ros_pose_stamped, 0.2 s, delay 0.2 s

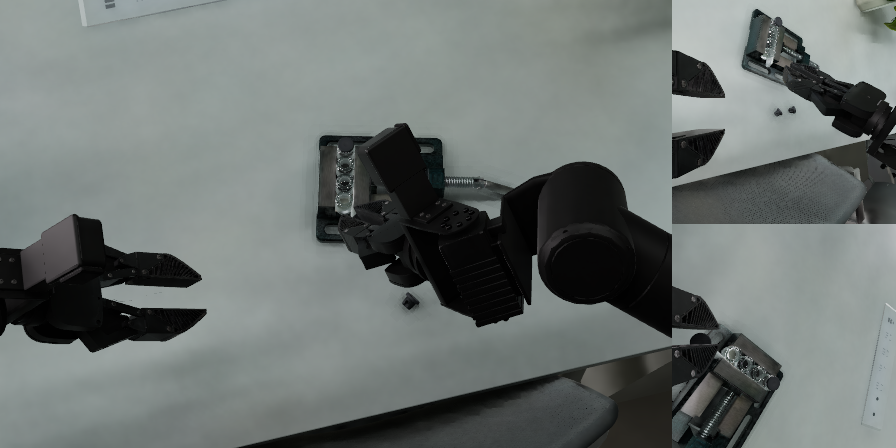R 484 -37 110, 51 30 -81, 41 -91 -8, 15. L 414 154 196, -2 -74 -67, -100 3 0, 31. Camera 158 66 1095, 31 -7 -95, -22 -97 0
right_pose: {position: {x: 0.4835, y: -0.0374, z: 0.1101}, orientation: {x: -0.932, y: -0.186, z: -0.294, w: 0.104}}
right_gripper: {position: 0.0148}
left_pose: {position: {x: 0.4143, y: 0.1535, z: 0.1961}, orientation: {x: 0.637, y: -0.657, z: 0.281, w: 0.289}}
left_gripper: {position: 0.0311}

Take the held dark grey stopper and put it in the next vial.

right_pose: {position: {x: 0.5027, y: -0.0285, z: 0.1023}, orientation: {x: -0.957, y: -0.093, z: -0.271, w: 0.049}}
right_gripper: {position: 0.0000}
left_pose: {position: {x: 0.4142, y: 0.1533, z: 0.1963}, orientation: {x: 0.637, y: -0.657, z: 0.281, w: 0.290}}
left_gripper: {position: 0.0318}
